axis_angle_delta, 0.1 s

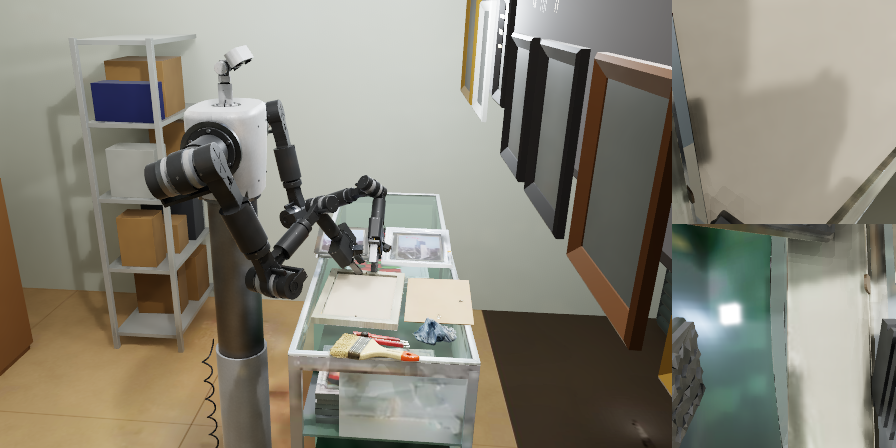R 405 90 41, 52 24 -82, -8 -94 -32, 47. L 455 64 62, -4 -76 -65, -5 -65 76, 68. Camera 511 -1779 877, -9 93 -34, 100 10 0

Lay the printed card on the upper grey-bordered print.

right position: 0.0 0.2 0.0; rotation: -1.00 0.01 0.00 3.8; gripper: 4.8
left gripper: 7.0
